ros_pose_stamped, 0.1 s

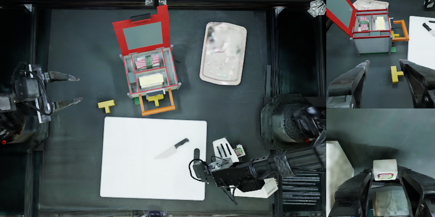R -101 -275 32, 17 -44 -88, 93 36 0, 36. L 95 223 176, 19 -88 -43, -98 -20 0, 47. Camera -4 -6 856, 7 -2 -100, 0 -100 2
right_pose: {position: {x: -0.1011, y: -0.2750, z: 0.0317}, orientation: {x: 0.549, y: 0.799, z: -0.139, w: 0.200}}
right_gripper: {position: 0.0360}
left_pose: {position: {x: 0.0949, y: 0.2226, z: 0.1759}, orientation: {x: 0.655, y: -0.534, z: 0.417, w: 0.336}}
left_gripper: {position: 0.0475}

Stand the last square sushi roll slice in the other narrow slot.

right_pose: {position: {x: -0.0802, y: -0.2539, z: 0.0734}, orientation: {x: 0.598, y: 0.776, z: -0.188, w: 0.070}}
right_gripper: {position: 0.0254}
left_pose: {position: {x: 0.0949, y: 0.2228, z: 0.1756}, orientation: {x: 0.655, y: -0.534, z: 0.416, w: 0.336}}
left_gripper: {position: 0.0485}
